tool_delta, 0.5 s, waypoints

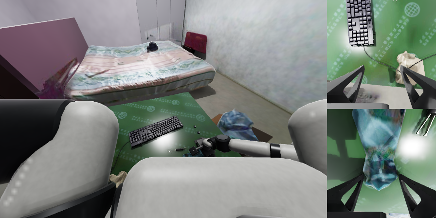R 256 679 260, 1 100 -1, -35 1 94, 88. L -301 541 223, 41 90 16, 35 0 -94, 89. Base. Camera 695, -1 71 71, 100 1 0

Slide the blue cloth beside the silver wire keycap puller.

R499500504500500500502 L500500500500500500501 B500500500
